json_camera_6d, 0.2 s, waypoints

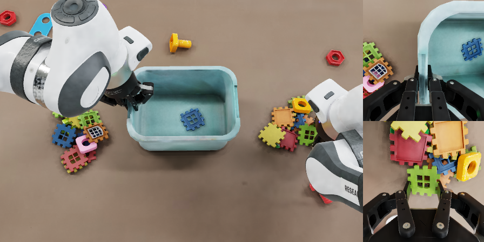R 334 36 895, 2 21 98, 16 -97 20, 50. L -115 -36 830, 11 37 92, 99 -5 -10, 14. Camera 856, 1 -38 -93
{"right": {"position": [0.334, 0.036, 0.895], "rotation": [-0.988, -0.147, 0.057, 0.155, -0.967, 0.203], "gripper": 0.050}, "left": {"position": [-0.115, -0.036, 0.830], "rotation": [-0.012, -0.927, 0.374, 0.993, -0.054, -0.101], "gripper": 0.014}}

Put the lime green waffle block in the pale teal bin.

{"right": {"position": [0.333, 0.026, 0.870], "rotation": [-0.988, -0.146, 0.053, 0.154, -0.966, 0.207], "gripper": 0.035}, "left": {"position": [-0.115, -0.035, 0.829], "rotation": [-0.003, -0.927, 0.374, 0.995, -0.041, -0.095], "gripper": 0.000}}
